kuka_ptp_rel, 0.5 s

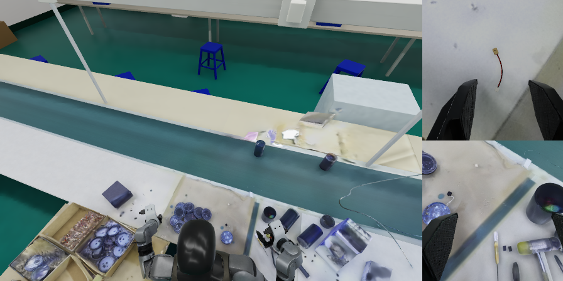R joints 26 -40 -71 -46 32 71 70, 164 -273 176, 73 33 -60, 39 -92 -4, 82. L joints -12 27 29 -23 -52 86 26, 272 278 27, 59 16 -79, 27 -96 1, 45. Camera -103 -54 1101, 65 2 -76, 1 -100 -3

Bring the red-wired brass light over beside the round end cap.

L: PTP_REL {A1 0.00, A2 0.28, A3 0.06, A4 -0.03, A5 -0.20, A6 0.00, A7 -0.18}
L: GRIP(45.2)
